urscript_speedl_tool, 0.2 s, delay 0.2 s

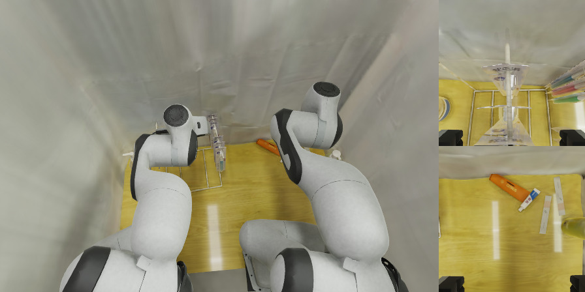R 283 779 435, 1 100 -2, 100 0 8, 78. L -137 819 486, -5 95 32, 99 0 16, 74. Camera 1126, 0 88 48, 100 1 0

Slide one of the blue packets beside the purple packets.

speedl(in_tool([0.000, 0.000, 0.000, 0.00, 0.00, 0.00]), a=5) # right
rq_move(0) # right
speedl(in_tool([-0.066, 0.060, -0.079, -0.01, -0.32, 0.00]), a=5) # left
rq_move(16) # left
